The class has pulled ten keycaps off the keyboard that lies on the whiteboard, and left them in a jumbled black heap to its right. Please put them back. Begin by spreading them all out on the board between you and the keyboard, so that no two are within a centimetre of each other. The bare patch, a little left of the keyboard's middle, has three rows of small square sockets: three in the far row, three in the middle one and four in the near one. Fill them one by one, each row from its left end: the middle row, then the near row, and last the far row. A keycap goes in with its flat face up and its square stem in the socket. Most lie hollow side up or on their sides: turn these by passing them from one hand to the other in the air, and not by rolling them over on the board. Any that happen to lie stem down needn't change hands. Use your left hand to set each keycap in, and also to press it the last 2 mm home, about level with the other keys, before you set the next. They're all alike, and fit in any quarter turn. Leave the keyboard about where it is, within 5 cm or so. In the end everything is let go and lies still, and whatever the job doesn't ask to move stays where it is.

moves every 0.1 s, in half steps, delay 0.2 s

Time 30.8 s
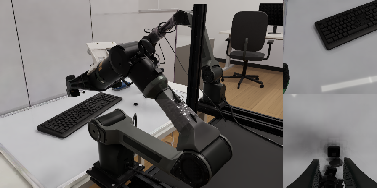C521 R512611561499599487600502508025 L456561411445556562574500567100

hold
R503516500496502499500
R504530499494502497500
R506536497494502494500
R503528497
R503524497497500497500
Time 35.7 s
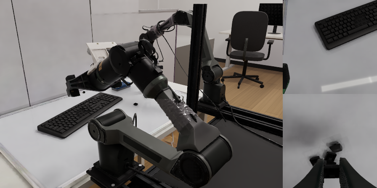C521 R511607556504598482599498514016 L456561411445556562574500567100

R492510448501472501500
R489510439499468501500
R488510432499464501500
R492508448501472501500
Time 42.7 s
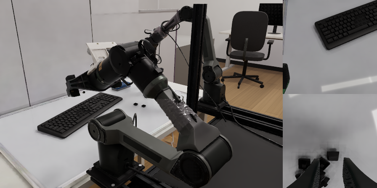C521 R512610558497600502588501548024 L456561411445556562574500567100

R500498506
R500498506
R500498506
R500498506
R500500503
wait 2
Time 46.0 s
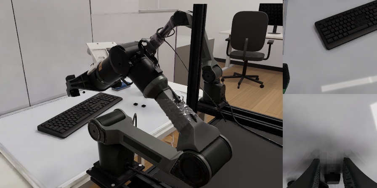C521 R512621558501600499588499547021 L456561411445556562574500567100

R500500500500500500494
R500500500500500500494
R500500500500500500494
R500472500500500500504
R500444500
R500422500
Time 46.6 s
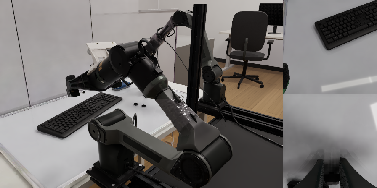C521 R512621558501600499588499547016 L456561411445556562574500567100

R500410500
R500436497
R501464496
R503486494
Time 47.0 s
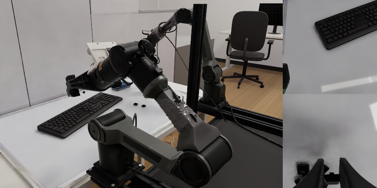C521 R511610559501600500588499547016 L456561411445556562574500567100

R501492496
R500492497
R501494499
R501496499
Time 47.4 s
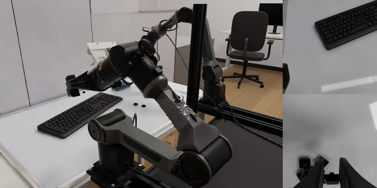C521 R511608559502600499588499547016 L456561411445556562574500567100

hold
hold
hold
hold
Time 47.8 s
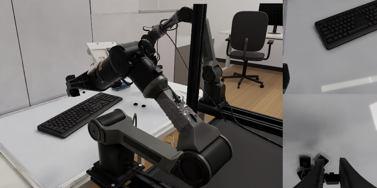C521 R511607559501600500588499547016 L456561411445556562574500567100

R483502475
R464504451
R449506434
R462506452
R461508454
R457510447
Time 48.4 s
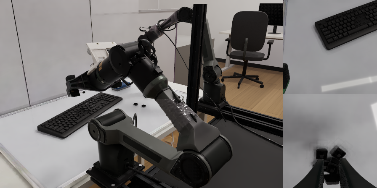C521 R506607552501600500588499547016 L456561411445556562574500567100

R448510439
R462508452
R461510454
R457510450500502497500
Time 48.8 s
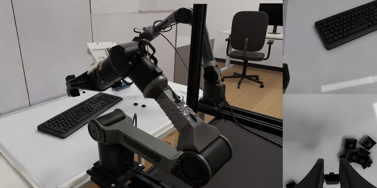C521 R499607542501600499588500547016 L456561411445556562574500567100

R450512440
R464510454
R462510452
R458510448
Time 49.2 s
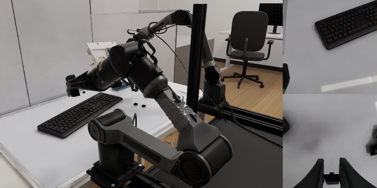C521 R492608533501600499588499547016 L456561411445556562574500567100

R450512440
R462510452
R465520458500502497500
R470528462
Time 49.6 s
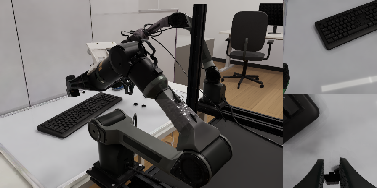C521 R485609524501600499589499546016 L456561411445556562574500567100

R468532464
R473530465
R476526471
R484526485
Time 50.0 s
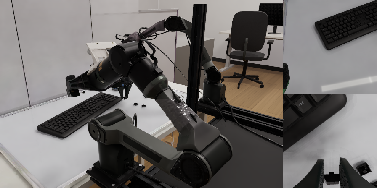C521 R480612518502600499589499546016 L456561411445556562574500567100

R490526493
R493526499
R492526500
R492526500
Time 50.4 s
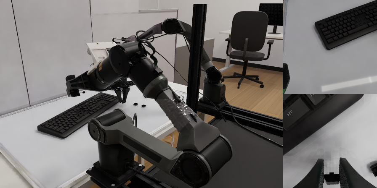C521 R479616515504600499589497545016 L456561411445556562574500567100

R494526500
R496526499
R497522500
R500518500
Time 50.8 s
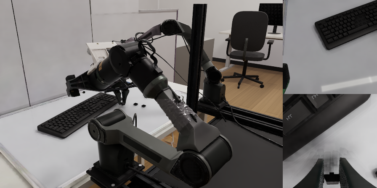C521 R478618515503600499589498545016 L456561411445556562574500567100

R501514501
R501512501
R503512500
R503512500
R503512500
R501508501
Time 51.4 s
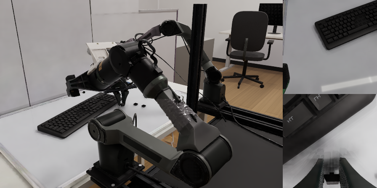C521 R477619515503600499589498545016 L456561411445556562574500567100

hold
hold
hold
R500500500500500500514
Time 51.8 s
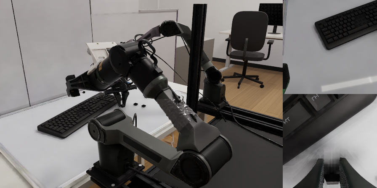C521 R478621515503600499589498545016 L456561411445556562574500567100

R500500500500500500508
hold
hold
hold
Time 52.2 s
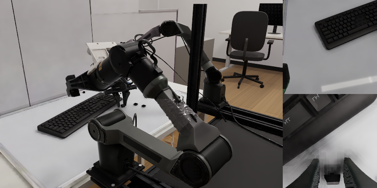C521 R477621515503600499589498545025 L456561411445556562574500567100

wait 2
R501474501499488499500
R501446501500474497500
R509430508500460497500
R510420515500454500500
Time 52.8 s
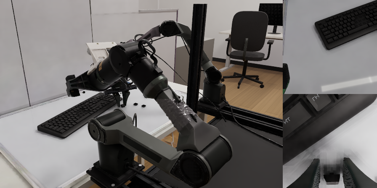C521 R478620515504600499588497548024 L456561411445556562574500567100

R522430527500450500500
R532442536500450497500
R542458546500450497500
R552470550500450494500
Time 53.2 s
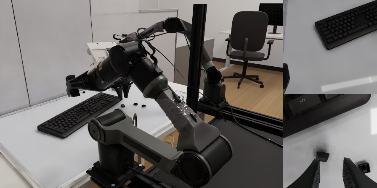C521 R479610517505600500573497568024 L456561411445556562574500567100

R553478552500450494500
R553482552501450496500
R552482550500450497500
R550482549500450497500
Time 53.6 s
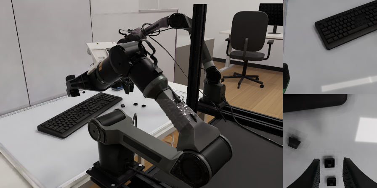C521 R486606525508600500552496586024 L456561411445556562574500567100

R546482550501450499500
R546482550501448499500
R546484553500448500500
R546484553500450500500
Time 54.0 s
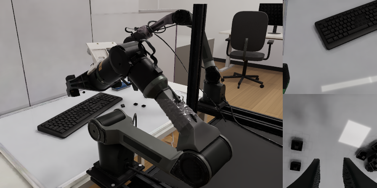C521 R494605532511599502526495596024 L456561411445556562574500567100

R543486550500452500500
R537488545500458500500
R530490535501464501500
R522498527501474501500
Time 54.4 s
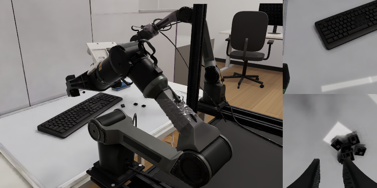C521 R501604539512599503499497600024 L456561411445556562574500567100

R514504522501480501500
R510506518501486501500
R509506517500488503500
R509506514500490503500
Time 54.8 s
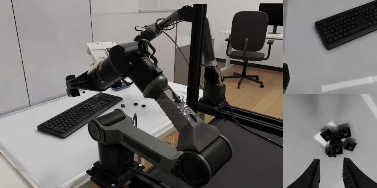C521 R505604543512599505485497599024 L456561411445556562574500567100

R509506514501490501500
R509506514501490501500
R506502514503492503500
R503500511
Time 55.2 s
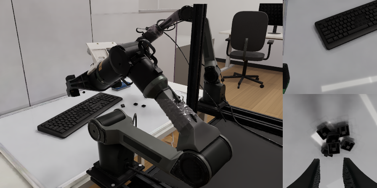C521 R506606544512599505479497598024 L456561411445556562574500567100

R500496508
R497494506
R497494506
R497492506
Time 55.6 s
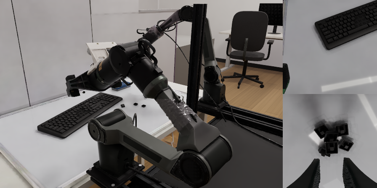C521 R507607545512599506477497597024 L456561411445556562574500567100

R499494504
R499494504
hold
hold
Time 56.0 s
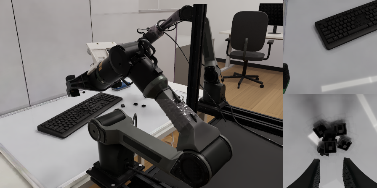C521 R507607545511599506476496597024 L456561411445556562574500567100

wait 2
R500506500499500499500
R500512500
R500518500497498497500
R501522499497498494500
R503526497497496494500
R501524499497496494500
